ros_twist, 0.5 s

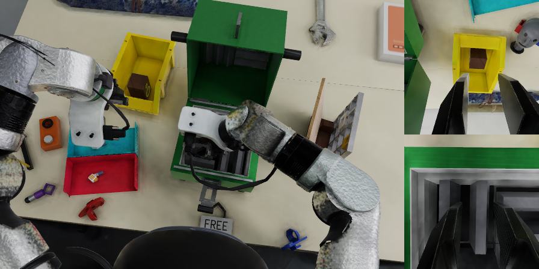R 318 24 69, 2 51 -86, 100 -8 -2, 25. L 347 190 191, 33 1 -94, 1 100 1, 24. Camera 81 -3 683, 40 4 -92, 11 -99 0

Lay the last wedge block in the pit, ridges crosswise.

right_twist: {linear: {x: 0.001, y: -0.001, z: 0.001}, angular: {x: 0.01, y: 0.00, z: 0.00}}
right_gripper: {position: 0.016}
left_twist: {linear: {x: 0.000, y: 0.000, z: 0.000}, angular: {x: 0.00, y: 0.00, z: 0.00}}
left_gripper: {position: 0.025}
